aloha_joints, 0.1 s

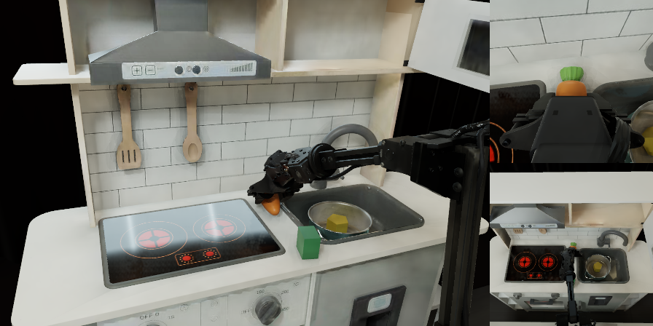R joints 3 10 16 -25 23 33, 421 -7 85, 68 -13 -72, -19 -98 0, 36. Camera -187 333 446, 83 -39 -39, -41 -91 4
[0.045, 0.167, 0.280, -0.442, 0.407, 0.572, 0.70]

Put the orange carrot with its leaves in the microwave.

[0.048, 0.160, 0.276, -0.442, 0.416, 0.575, 0.48]
